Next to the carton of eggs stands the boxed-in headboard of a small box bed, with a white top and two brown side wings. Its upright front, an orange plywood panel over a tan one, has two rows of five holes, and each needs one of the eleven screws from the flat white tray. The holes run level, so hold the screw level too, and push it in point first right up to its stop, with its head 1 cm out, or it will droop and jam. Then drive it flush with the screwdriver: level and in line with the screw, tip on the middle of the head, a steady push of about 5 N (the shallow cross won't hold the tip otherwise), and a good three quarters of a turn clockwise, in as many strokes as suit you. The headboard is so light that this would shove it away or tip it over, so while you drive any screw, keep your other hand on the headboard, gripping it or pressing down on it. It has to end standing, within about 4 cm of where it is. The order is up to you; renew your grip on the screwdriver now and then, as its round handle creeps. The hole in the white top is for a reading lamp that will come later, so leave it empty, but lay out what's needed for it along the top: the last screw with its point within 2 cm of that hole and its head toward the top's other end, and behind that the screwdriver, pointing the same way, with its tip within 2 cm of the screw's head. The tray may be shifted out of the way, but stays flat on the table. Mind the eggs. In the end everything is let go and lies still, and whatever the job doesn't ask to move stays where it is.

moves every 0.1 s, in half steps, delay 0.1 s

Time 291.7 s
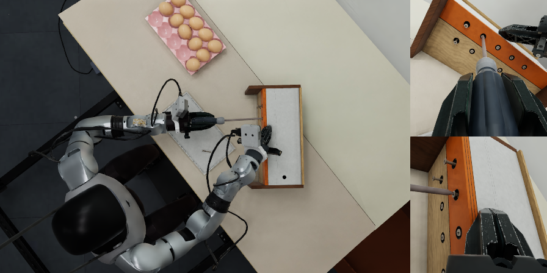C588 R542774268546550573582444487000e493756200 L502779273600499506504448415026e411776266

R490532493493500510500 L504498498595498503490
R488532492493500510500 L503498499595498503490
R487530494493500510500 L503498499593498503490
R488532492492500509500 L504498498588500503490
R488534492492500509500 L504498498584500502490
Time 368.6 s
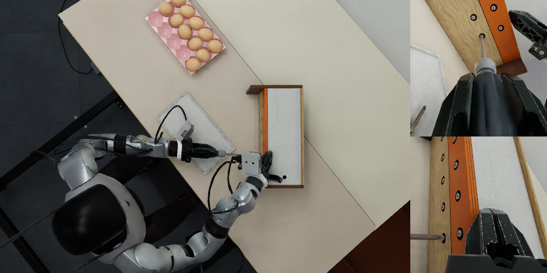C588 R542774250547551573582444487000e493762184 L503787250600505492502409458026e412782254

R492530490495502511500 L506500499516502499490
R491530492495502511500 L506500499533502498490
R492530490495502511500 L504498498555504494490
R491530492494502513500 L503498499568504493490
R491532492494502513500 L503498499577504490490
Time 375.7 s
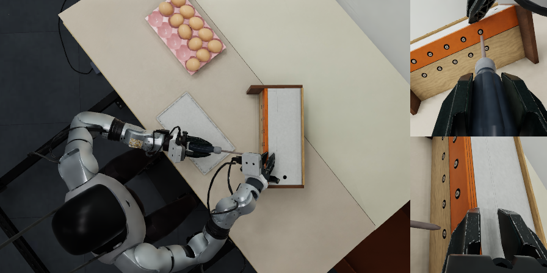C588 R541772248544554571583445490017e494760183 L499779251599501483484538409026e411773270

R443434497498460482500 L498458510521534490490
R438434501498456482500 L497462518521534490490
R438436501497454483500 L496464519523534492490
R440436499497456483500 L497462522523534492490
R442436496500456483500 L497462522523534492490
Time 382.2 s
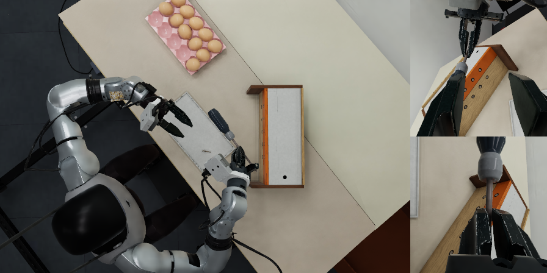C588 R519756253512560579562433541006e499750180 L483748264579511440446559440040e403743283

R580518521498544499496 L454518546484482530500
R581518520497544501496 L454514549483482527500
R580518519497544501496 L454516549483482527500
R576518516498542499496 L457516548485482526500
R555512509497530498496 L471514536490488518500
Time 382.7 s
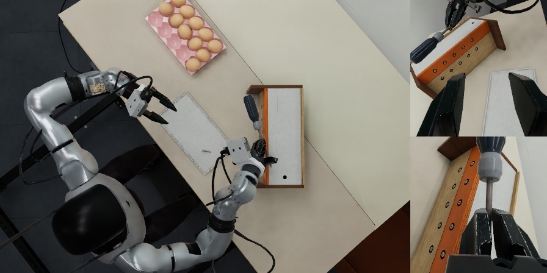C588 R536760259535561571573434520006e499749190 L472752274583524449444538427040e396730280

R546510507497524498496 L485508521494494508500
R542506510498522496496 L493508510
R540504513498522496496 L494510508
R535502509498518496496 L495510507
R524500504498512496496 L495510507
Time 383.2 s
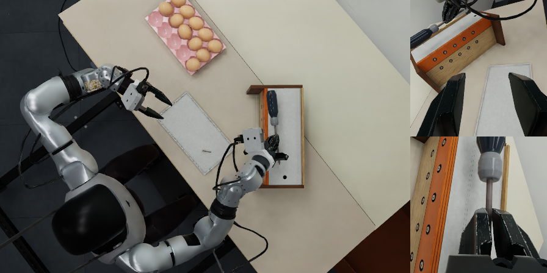C588 R545763261548562562576435506006e498747198 L470753276583525451445533424040e395726279

R517502504498508496496 L497508505
R512502508499504494496 L498504503
R509502511501504496496
R509502508501504496496
R509500508501504496496
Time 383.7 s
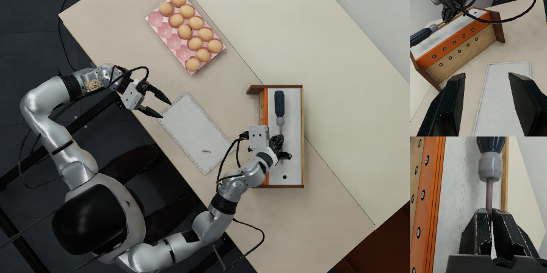C588 R549766261552563558576436501006e497746201 L469753277583526451445532423040e395726279

R509498508499502494496
R506494509
R503490509
R502486508502498494496
R499486509502498494496
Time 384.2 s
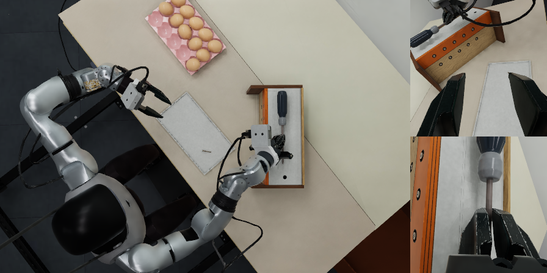C588 R550768261553563557576436500006e497746202 L469754277583526451445532423040e395726278

R499486509
R497488508
R498490506
R498492506
R498496503
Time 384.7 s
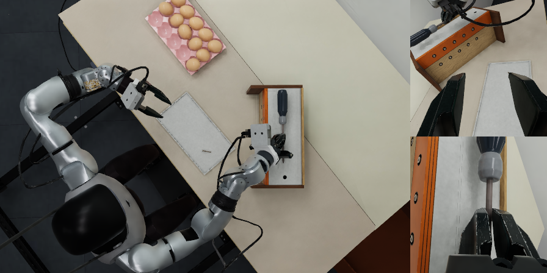C588 R550767262554561558575434500006e497746202 L469754277583526451445532423040e395726278

hold
hold
hold
hold
R502512501
R503520502
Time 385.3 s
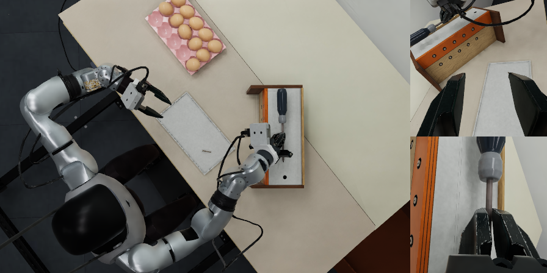C588 R550766263554561558575433500006e497746203 L469754277583526451445532423040e395726278

R503520502499498502496
R503520499
R502518501
R501520503
R502516501
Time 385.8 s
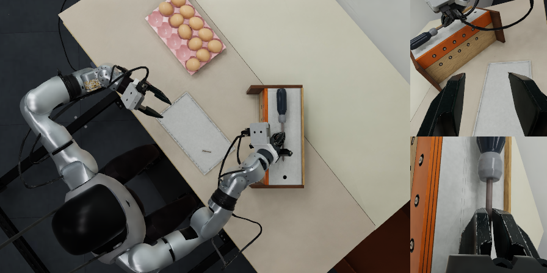C588 R550770263554561558574433501006e496746203 L469754277583526451445532423040e395726278

R500514500
R500512500
R497512501
R498514499
R498510499
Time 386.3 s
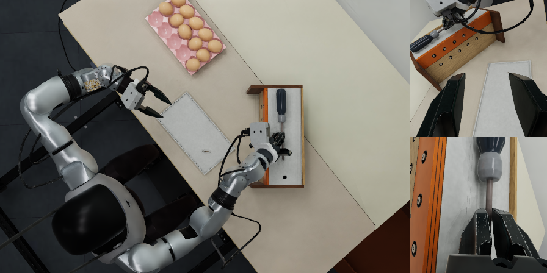C588 R551772263554561558574433501006e496747204 L469754277583526451445532423040e395726278

R499506502
R499506502
R497506501
R498504499
R498504499
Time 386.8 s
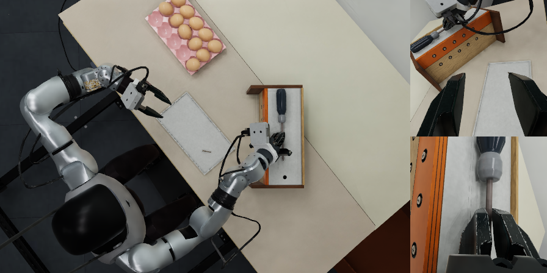C588 R551772263554561558574433501006e496747204 L469754277583526451445532423040e395726278

R498504499
R498504499
R498504499
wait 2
R498502499497500501520
R498502499497500501520
R500500500498500499513
R497504501
R497504501
R497506501
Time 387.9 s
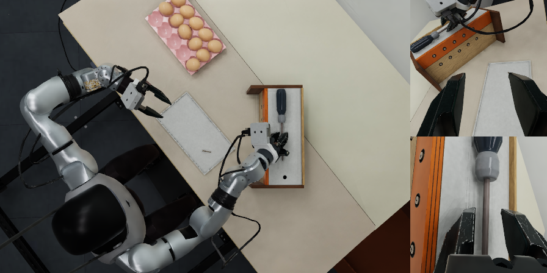C588 R551772263555560558574433500023e496747204 L469754277583526451445532423040e395726278

R495502497
R492498494
R490494490
R492490487
R489474480
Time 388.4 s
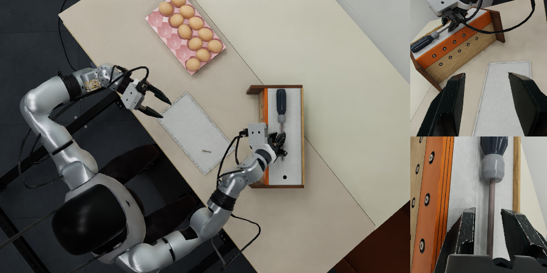C588 R549772263553562558575434502023e496748202 L469754277583526451445532423040e395726278

R485458475499500497500
R473472479496486499500
R463494487491472503500
R457514492488462506500
R453518494487460508500
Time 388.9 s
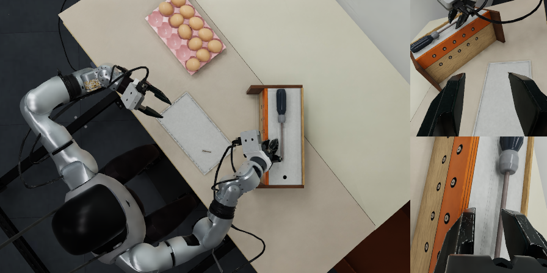C588 R542771258544568559577438514023e498750195 L469754277583526451445532423040e395726278

R453520494487460508500
R454520493487460508500
R454522493487460508500
R454522493487460508500
R454522493489460509500
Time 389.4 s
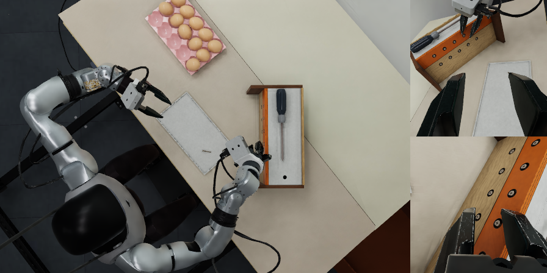C588 R531778256519579559572449546023e499750190 L469754277583526451445532423040e395726278

R456524489488462511500
R459526489488464511500
R459526489488464511500
R459526489488462511500
R458524490488462511500
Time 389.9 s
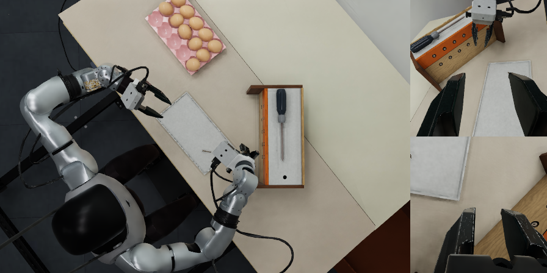C588 R520786252494587549558463572023e499750190 L469754277583526451445532423040e395726278

R457522492488462511500
R457524492488462511500
R461522493490466510500
R467518494493470510500
R475512497494476508500
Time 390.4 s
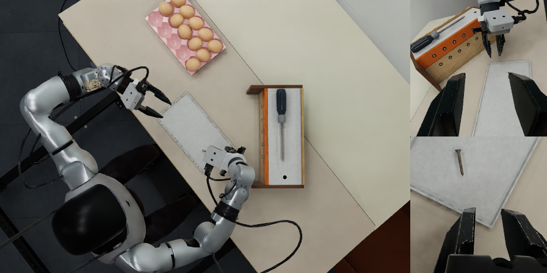C588 R509793249473591533536478591023e498751194 L469754277583526451445532423040e395726278

R487504501499486504500
R492502502499492504500
R492500502501492503500e503486507
R492502502499492504500e503486509
R491502503499490504500
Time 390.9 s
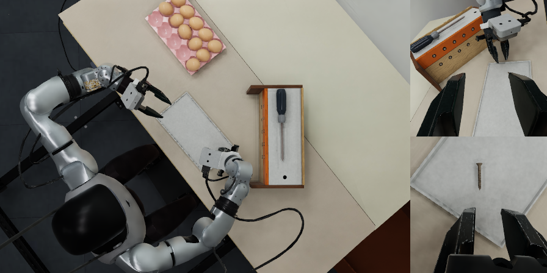C588 R505796248466591524525484596023e497750197 L469754277583526451445532423040e395726278

R491504503501492506500
R491502503502492504500
R493500503502494504500
R498498506
R502494508
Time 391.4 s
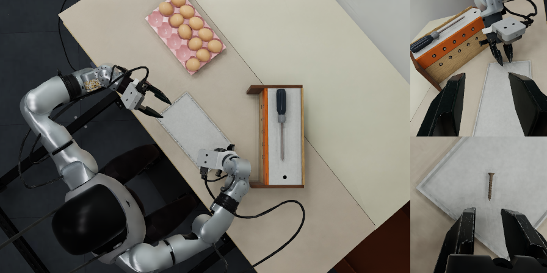C588 R502798247462591518517488598023e497750199 L469754277583526451445532423040e395726278

R504492508504504501500
R504490508504504501500
R504490508504504501500
R504492508507504500500
R504492508506504499500
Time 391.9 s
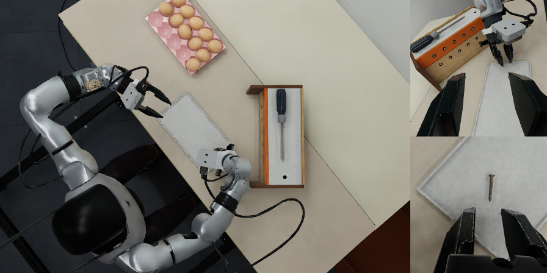C588 R502798247462591517517488598023e496749200 L469754277583526451445532423040e395726278

R503494507
hold
hold
hold
hold
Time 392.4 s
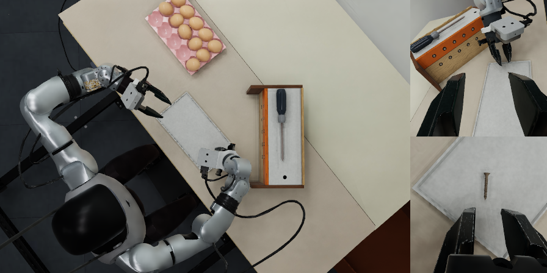C588 R502797248463591520518486597023e497749199 L469754277583526451445532423040e395726278

hold
R488508504500498500490
R478514504502498501490
R479514502500498500495
R481516499
R486516500
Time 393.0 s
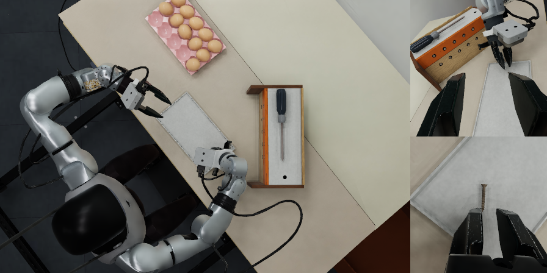C588 R499798249461590521518485597014e496751199 L469754277583526451445532423040e395726278

R484516499
R487514498
R488514499
R488518499e501496503
R491516499e501494503
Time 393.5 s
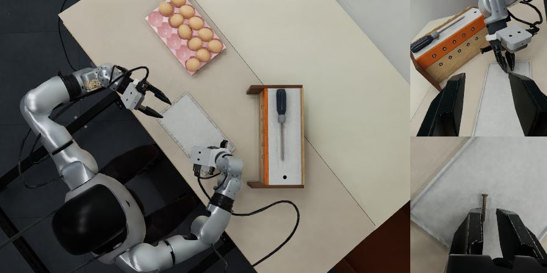C588 R497801250462590521518485597014e496752198 L469754277583526451445532423040e395726278

R491514499
R494512498
R497510498
R497506498
R498506496
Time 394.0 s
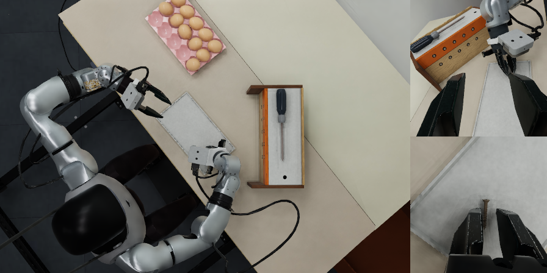C588 R496802250462590521518485597014e496751198 L469754277583526451445532423040e395726278

R498506496
R497506498
R498506496
R499504497
R501504498
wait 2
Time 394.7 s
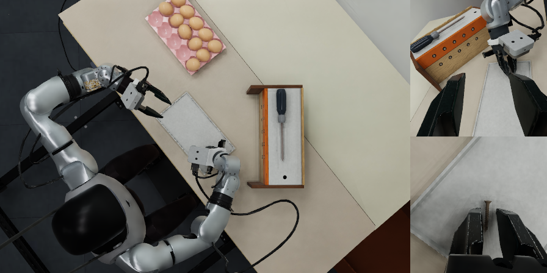C588 R495803250462590520518486597014e496752198 L469754277583526451445532423040e395726278

hold
R500500500500500500486
R500500500500500500486
R507474497500506500500
R514446497501510498500
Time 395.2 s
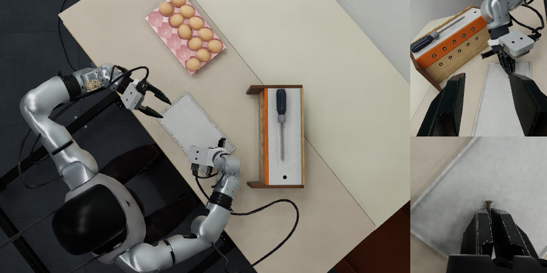C588 R496803250463591520518486597004e496751198 L469754277583526451445532423040e395726278

R528432498507524497500
R542434500511534495497
R551438496512542494497
R552442495512544494497
R553442493510544492497
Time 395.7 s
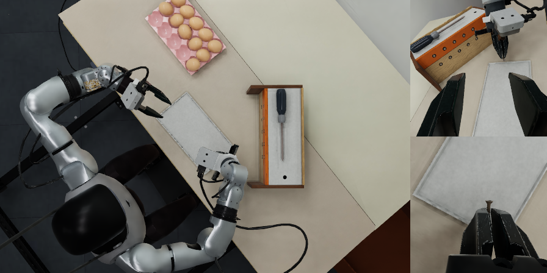C588 R505791247473592530538481591004e500747190 L469754277583526451445532423040e395726278

R555442494510544492497
R558440494511544491497
R562438494512544489497
R563438493512546489497
R565436491512546489497
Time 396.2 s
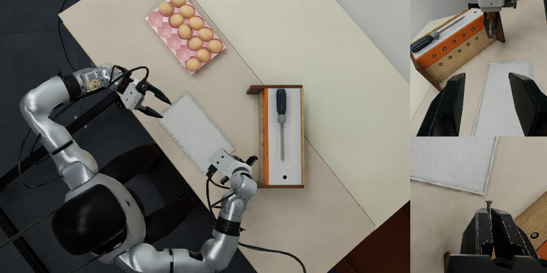C588 R517780245492591541563473572004e502742184 L469754277583526451445532423040e395726278

R563440490512546489497
R563444490512546489497
R564456488512546489497
R566466485512546489497
R569478485512546489497
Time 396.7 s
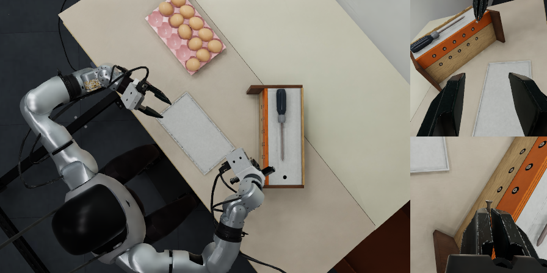C588 R530771243513588547581464546004e503738183 L469754277583526451445532423040e395726278

R573486482511548488497
R566492485511544488497
R558496487510538490497
R550498488507532490497
R534498490505522493497
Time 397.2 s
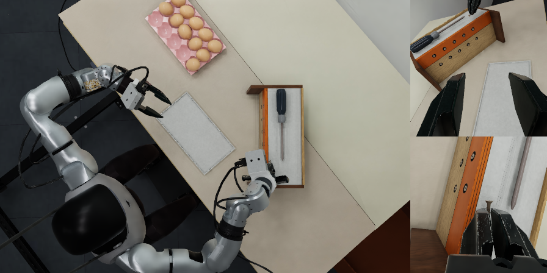C588 R542770241532583545588456518004e502739185 L469754277583526451445532423040e395726278

R528496491503518495497
R526494491505516493497
R526496491503516495497
R525494493505516493497
R526496491503516495497
